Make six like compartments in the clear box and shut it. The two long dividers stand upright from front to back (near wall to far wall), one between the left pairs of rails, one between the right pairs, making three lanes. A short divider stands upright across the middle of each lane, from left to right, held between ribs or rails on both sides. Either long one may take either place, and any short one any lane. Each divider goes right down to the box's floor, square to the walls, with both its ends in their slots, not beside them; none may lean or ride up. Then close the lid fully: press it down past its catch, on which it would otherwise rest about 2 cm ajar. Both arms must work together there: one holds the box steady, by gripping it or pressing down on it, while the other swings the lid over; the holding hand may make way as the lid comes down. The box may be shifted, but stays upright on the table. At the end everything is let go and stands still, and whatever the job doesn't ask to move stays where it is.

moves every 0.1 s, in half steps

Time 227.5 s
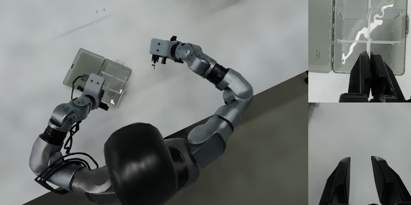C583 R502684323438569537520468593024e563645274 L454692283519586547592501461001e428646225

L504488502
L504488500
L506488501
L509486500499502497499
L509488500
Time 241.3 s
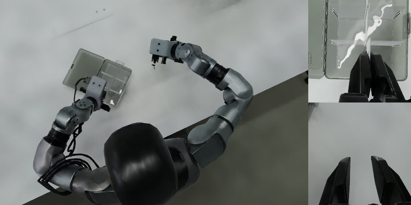C583 R502684323438569537520468593024e563645274 L455696283521584549592500460001e428650223

L496498500
L496500500
hold
hold
hold
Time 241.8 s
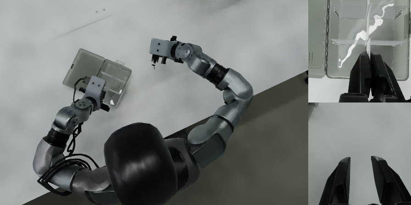C583 R502684323438569537520468593024e563645274 L455696283521584550592500461001e428650222

hold
L500502500
L501504498
L501506498
L500506500
L500506500503500499499
L502510501
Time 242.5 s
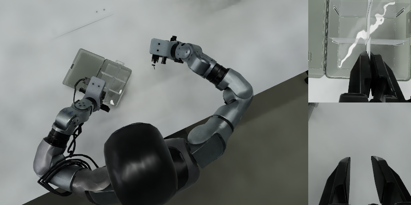C583 R502684323438569537520468593024e563645274 L454697283521584550592500461001e428651222

L502510501
L504508502
L504510502501502498499
L504512502
L502512501
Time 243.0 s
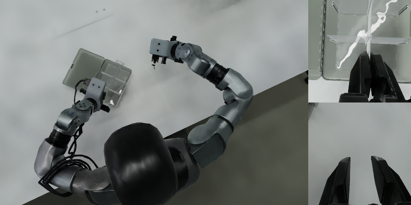C583 R502684323438569537520468593024e563645274 L454700283522584550592500461001e428652221

L504510502503502499499
L504510502
L504508502
L504508502501500498499
L504506502
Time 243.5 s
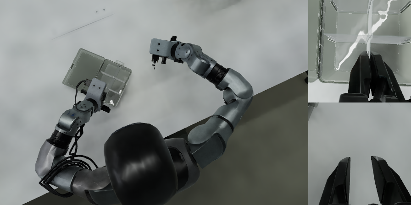C583 R502684323438569537520468593024e563645274 L454702283522583551592500461001e428653221

L504506500
L504504500
L504504500
L504502502
hold
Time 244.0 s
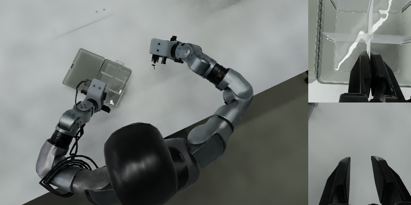C583 R502684323438569537520468593024e563645274 L454703283522583551592500461001e429653220

hold
hold
hold
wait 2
R489500495496502498500 L500500500500500500517
R478502490492504498500 L500500500500500500517
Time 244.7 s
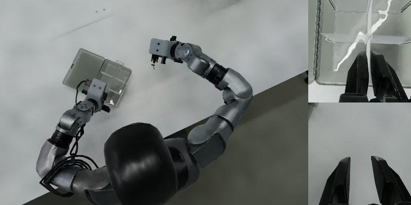C583 R501684323438569537520469593024e562646275 L455703283523583551592499461011e429653221

R454506476484510497500 L500500500500500500512
R438512467476514495500
R453512472480512495500
R458516472478514494500 L500494500
R449516468477516494500 L500488500
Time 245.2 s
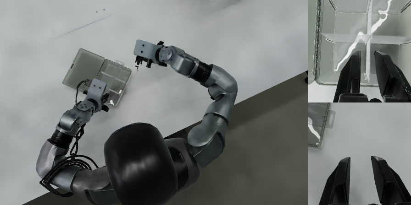C583 R489686317442575531528482594024e552649279 L455703283523583551592499461017e429653221

R445510470478514496500 L501486498
R453510474477516494500 L500468500
R445510472474518495500 L497450501
R454506476480514495500 L497456501
R474506486486510496500 L481466498506498496483
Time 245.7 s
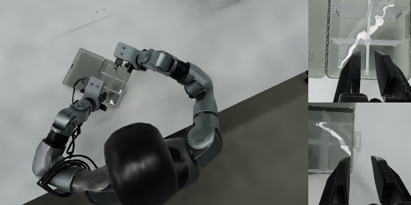C583 R476688310446581524538498593024e536652282 L454696283522583551592499461012e427650220

R481504489491508496500 L461470499511496496482
R481500489494504499500 L437476504518496495494
R489498495 L428486509520496494500
R496496500 L430494509520494496500
R495496497e503484508 L426492512520494496500
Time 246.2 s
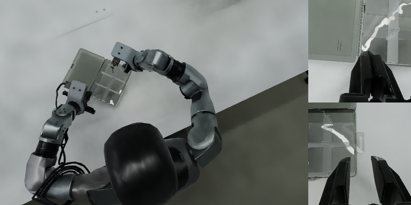C583 R475689310448583523542501591024e533652281 L441694282524577560593498464000e426647212

R493496497e503482508 L422492512522494495500
R491498491 L421494510520492496500
R493500492 L420498507521492497500
L420500507520492496500
L422504506519492498500e505526498
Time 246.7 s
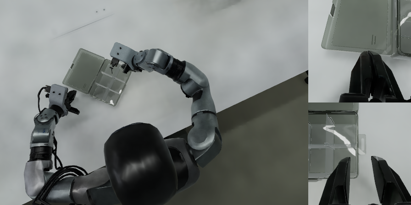C583 R474688309448582522540501591024e533651282 L425696283525567570595498469000e426648209

L438510505514494498500e507530503
L450516503511494501500
L457514502508494502500
Re506488505 L465514499506496501500
Re506486505 L470512499506496501500
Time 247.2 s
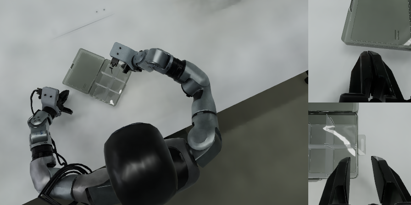C583 R474688309448582523540500591024e534650282 L417700284524562575596498471000e428654210

L476508500
R499504497 L482506501
L485504500
L487506500
L487508500502498501500
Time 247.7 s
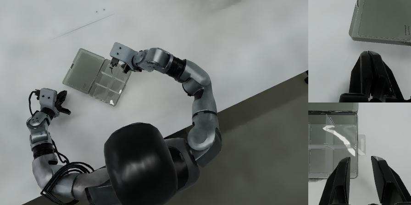C583 R474688309448582522540501592024e534649283 L415702284523560576596499472000e429656212

L487508500
L489504499
L492500498
L496498500
hold
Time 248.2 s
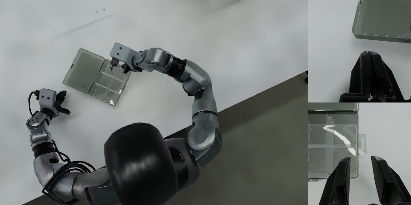C583 R474688309448582522540501592024e534649283 L414703284523560577596499472000e429657213

L496498500
hold
hold
hold
hold
R499510497 L500504500
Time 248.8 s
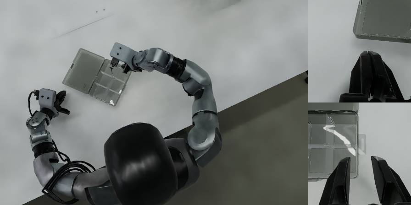C583 R474688309448582522540501592024e534649283 L413703284522560577596499472000e429657213

R500522496 L500510500
R500536496500498500500 L502518501503498499500
R500540496 L504522502
R501536498 L502520501
R501532498 L501518498
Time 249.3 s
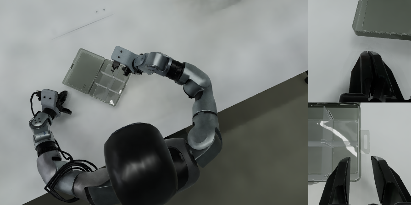C583 R474694308447582522540501592024e535651282 L413707284522559578596499473000e430659214

R501522498 L503512499
R501520498 L502508501
R501520498 L502508501
R501520498 L502508501
R503520499 L504508500
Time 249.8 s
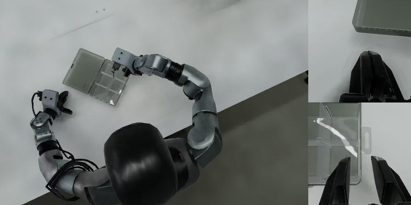C583 R473697308447582522540501592024e535653281 L413708284522559578596499474000e431660215

R503520499 L504506500
R502516496 L504506500
R502512496 L504506500
R502510496 L503506499
R501508498 L503504499
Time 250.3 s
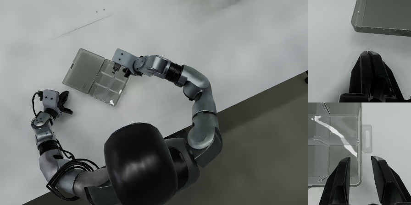C583 R473699308447582522540501592024e535653281 L414709284522559578596500473000e431660215

R503508499 L503504499
R503508497499498497476
R502506496498498499476
R503506499501500498489
R501504498
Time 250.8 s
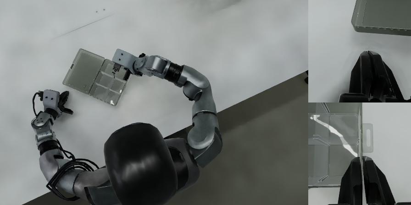C583 R473700308447582522539501592002e535654281 L414709284522559578596499473000e431660215

R501504498
R502504496
R502504496
R502502496
hold
R501502498
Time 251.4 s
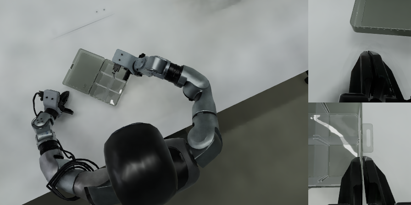C583 R473700308447582522540500592002e535654281 L414709284522559578596499473000e431660216

hold
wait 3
L502500510
L505500518499498502500
L507496532
L510492540
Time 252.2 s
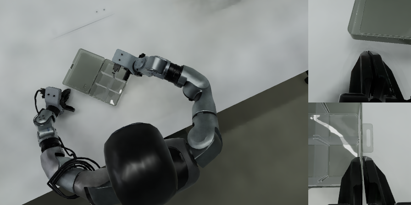C583 R473700308447582523540500592002e535654281 L416709288522559578596499473000e431660217

L511466538500502500500
L500444524500504500500
R502502496 L509420518503508499500
R502502496 L517410515505510498500
L521434512506508496500
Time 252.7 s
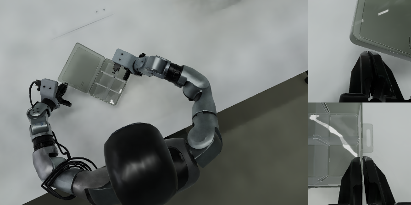C583 R473700309448582523540500592002e535654281 L417698291524561575595500470000e429655217

L529436509506508496500
L536428503506508496500
L529440500506506496500
L541446497506506496500
L549446490506506496500
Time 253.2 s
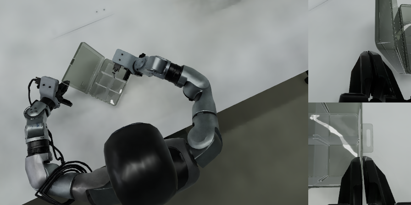C583 R473700308448582523540500592002e535654281 L424687290529560575594499465000e426649213

L541452492505506498500
L549456490506506496500
L556456484505506498500
L543462487505504498500e499494478
L536470494e501502487
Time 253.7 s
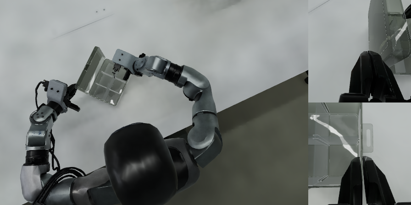C583 R473700308448582523540500592002e535654281 L434680286533558574592498460000e425645207

L521478497
R500502500498500499523 L512480499503500503500
R500502500498500499523 L508484502
R497494505501500503516 L504488502
R494482508 L504490502
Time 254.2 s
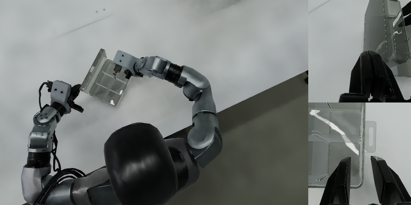C583 R475701307449584520539501592023e535654281 L437679286533558574591499460000e426645206

R492470507 L502490501
R492460507 L500490500500500500500
R499452506 L502490501
R506450505 L502492501
R534460503 L504492500
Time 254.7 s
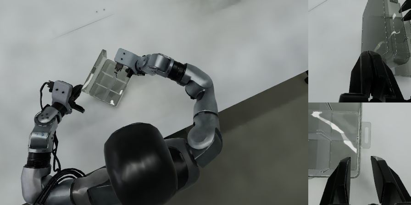C583 R477696307449584520539501592023e538652281 L439679285534559573591498459000e426645206

R555468499 L505492498501500503500
R553476496 L504492500
R537474495501498507500 L525494494496502505500
R532476497501498507500 L545496488491506505500
R519480502502500505526 L567506484486512507500
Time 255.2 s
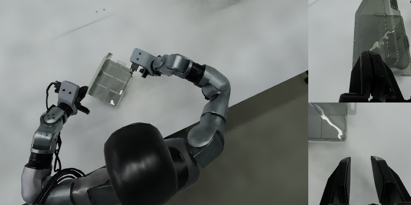C583 R491694307450584521540501592029e549651280 L445679284534562570590500456000e426645207

R499482502504498506526 L572520487481514509500
R489484504504500506514 L551520490486510507500
R492486507504500506500 L544532496483508508500
R494488508504502506500 L547540504482508509500
R494488508504502506500 L540530505488508508500
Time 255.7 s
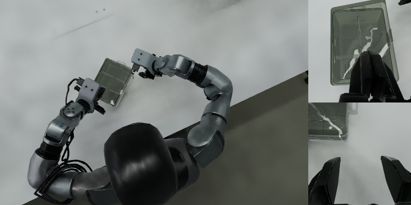C583 R490693306449583521539501592049e551650279 L458684283537571559585499448000e426649215

R495490506 L523534502490504507500
R496492505 L518536504493502506500
R499496502 L516536508496500505500
L506534505
L503532503
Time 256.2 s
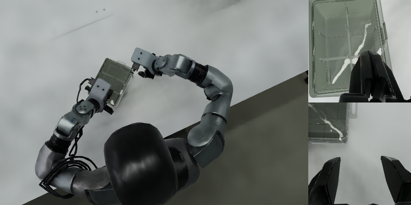C583 R490692307447582521539501592049e551650279 L463692283537575555584499446000e428653219

L505532503
L502528501
L500514504
L497500505
L497492501
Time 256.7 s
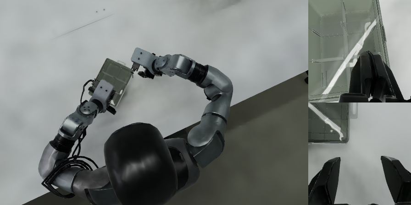C583 R490692307447582521539501592049e551650279 L464695283536575555584499446000e429655219

L493476492500498500540
L491464487500500500540e495492491
L492456488503500499539e494490489
L496464489503500499519
L499474493501500498506
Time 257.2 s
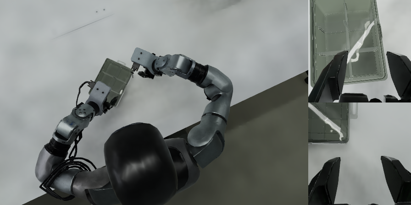C583 R490692307447582521539501592049e551650279 L463690280536576555584499446049e428653217

L496480494
L496482494
L495480496
L497482497
L495482496
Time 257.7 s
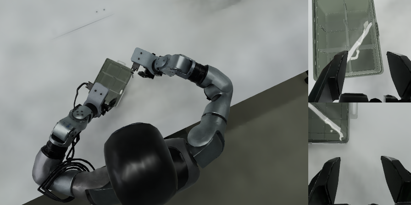C583 R490692307447582521539501592049e551650279 L462687279536576554584499446049e427651216

L495482496
L495484496
L496490498
L497492501
L499494502
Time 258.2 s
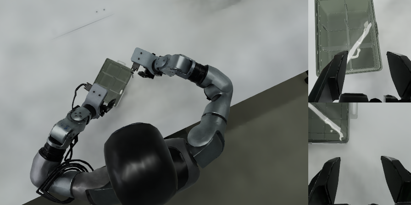C583 R490692307447582521539501592049e551650279 L462685278536576555584499446049e427650215

L499494502
L499496502
L497496503
L497496503
hold
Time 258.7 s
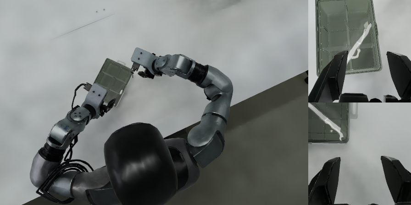C583 R490692307447582521539501592049e551650279 L461685278536575555584499446049e427650215

hold
hold
hold
hold
hold
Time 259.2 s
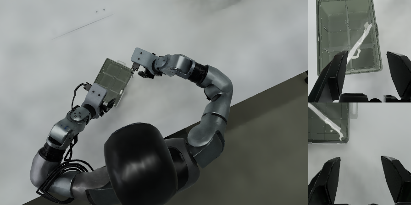C583 R490692307447582521539501592049e551650279 L461685278536575555585499447049e427650215

hold
hold
hold
hold
hold
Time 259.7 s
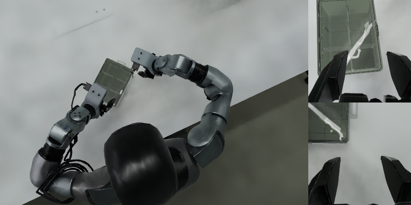C583 R490692307447582521539501592049e551650279 L461685278536575555585499447049e427650215

hold
hold
hold
hold
hold
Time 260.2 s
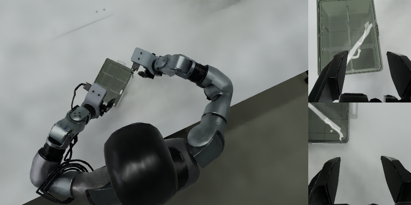C583 R490692307447582521539501592049e551650279 L461685278536575555585499447049e427650215

done
